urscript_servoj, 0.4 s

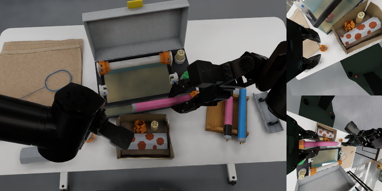R joints -61 -59 67 -119 -25 33 52, 420 -80 185, 5 61 -79, 98 13 17, 24. L joints -103 34 -129 -127 21 63 -44, 367 185 71, 9 19 -98, -89 46 1, 55. Camera 152 5 824, 41 0 -91, -2 -100 -1
servoj([-1.0709, -1.0270, 1.1721, -2.0768, -0.4389, 0.5803, 0.9069]) # right
rq_move(191) # right
servoj([-1.8002, 0.5967, -2.2490, -2.2208, 0.3714, 1.0985, -0.7711]) # left
rq_move(106) # left

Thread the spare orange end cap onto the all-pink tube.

servoj([-1.0713, -1.0275, 1.1729, -2.0739, -0.4365, 0.5810, 0.9069]) # right
rq_move(209) # right
servoj([-1.7387, 0.5828, -2.2740, -2.1573, 0.3462, 1.0669, -0.7271]) # left
rq_move(103) # left
